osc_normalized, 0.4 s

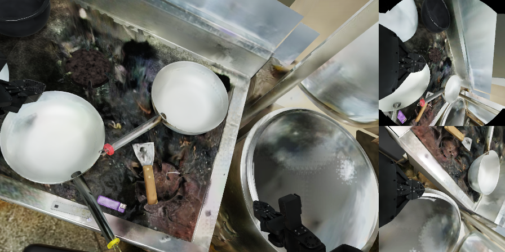R 354 -390 51, 53 19 -83, 52 -84 13, 0. L 453 263 192, 65 -40 -65, -53 -85 0, 0. Camera 150 48 896, 41 -19 -89, 19 -94 29

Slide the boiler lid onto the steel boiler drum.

[-0.051, -0.106, 0.194, 0.064, -0.057, -0.402, 0.99, 0.000, 0.000, 0.000, 0.000, 0.000, 0.000, 1.00]
